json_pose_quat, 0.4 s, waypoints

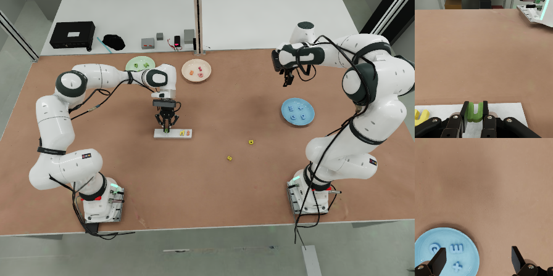R 548 -461 183, -1 0 -100, 100 3 -1, 89. L 326 210 52, -79 10 -61, 11 99 3, 22. Camera -311 2 1197, 45 -2 -89, -4 -100 0
{"right": {"position": [0.548, -0.461, 0.183], "rotation": [0.004, -0.697, -0.717, 0.001], "gripper": 0.089}, "left": {"position": [0.326, 0.210, 0.052], "rotation": [0.441, -0.044, -0.896, -0.036], "gripper": 0.022}}

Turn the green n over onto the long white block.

{"right": {"rotation": [0.005, -0.697, -0.717, 0.001]}, "left": {"position": [0.332, 0.196, 0.048], "rotation": [0.460, -0.035, -0.887, -0.019], "gripper": 0.000}}
